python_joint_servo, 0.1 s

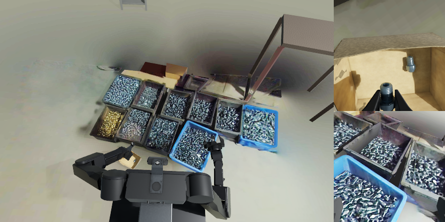R joints 9 28 -12 -104 -14 11 28, 423 -378 336, 93 -1 -36, 9 -96 27, 99. L joints 30 -47 -77 82 56 9 -43, 342 278 103, 17 -9 -98, -55 -83 -2, 15. Camera -160 -41 1577, 55 1 -84, 4 -100 1
right.servo_j([0.150, 0.482, -0.204, -1.813, -0.253, 0.198, 0.489])
right.gripper.move(0.099)
left.servo_j([0.520, -0.819, -1.350, 1.436, 0.969, 0.158, -0.742])
left.gripper.move(0.015)

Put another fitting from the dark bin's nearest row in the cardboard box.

left.servo_j([0.514, -0.778, -1.363, 1.345, 0.965, 0.113, -0.699])
left.gripper.move(0.000)
